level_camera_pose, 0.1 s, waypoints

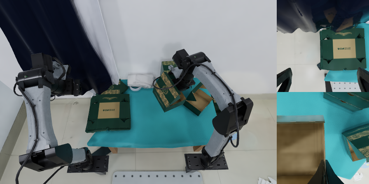R 199 682 455, -6 99 10, 91 1 42, 2. L -332 585 402, 1 89 45, 100 -2 2, 98. Camera 903, -2 84 55, 100 2 0
R550670364494599510591501542002 L417646350501589545600498502098

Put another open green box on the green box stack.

R549662370490598514599510504001 L417646350501589545600498501098
